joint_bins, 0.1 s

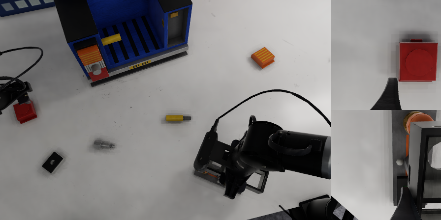R joints 51 87 -48 -1 57 1, 148 -107 66, -2 -1 -100, 79 -61 -1, 52. L joints 11 111 -85 0 53 -1, 430 375 84, 23 6 -97, 19 -98 -1, 66. Camera 91 66 683, 36 -9 -93, -24 -97 0

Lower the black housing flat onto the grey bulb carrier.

128 128 128 128 128 128 102 128 128 128 128 128 128 167
